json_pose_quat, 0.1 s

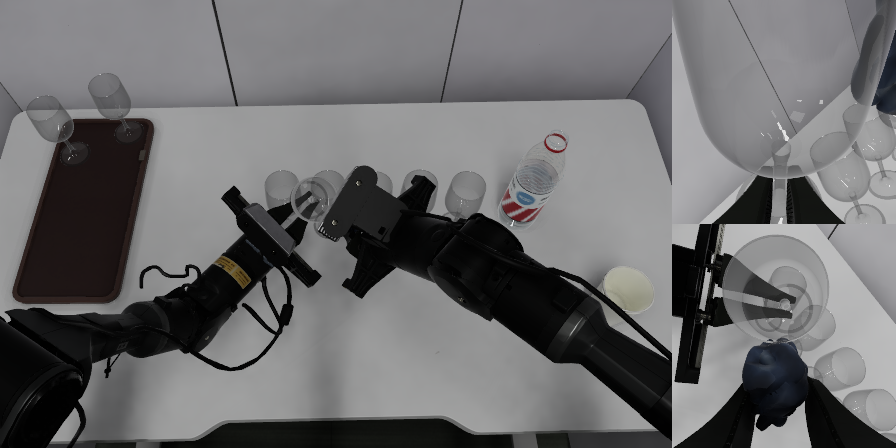R 312 -23 268, 54 41 -73, 78 -56 27, 26. L 384 43 196, 78 -62 -9, -59 -68 -44, 7. Camera -4 1 866, 47 0 -88, 0 -100 0
{"right": {"position": [0.312, -0.023, 0.268], "rotation": [0.044, -0.806, -0.465, -0.364], "gripper": 0.026}, "left": {"position": [0.384, 0.043, 0.196], "rotation": [0.072, 0.624, -0.394, 0.671], "gripper": 0.007}}

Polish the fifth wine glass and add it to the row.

{"right": {"position": [0.296, -0.023, 0.294], "rotation": [0.048, -0.803, -0.469, -0.364], "gripper": 0.000}, "left": {"position": [0.384, 0.044, 0.193], "rotation": [0.070, 0.628, -0.399, 0.665], "gripper": 0.000}}
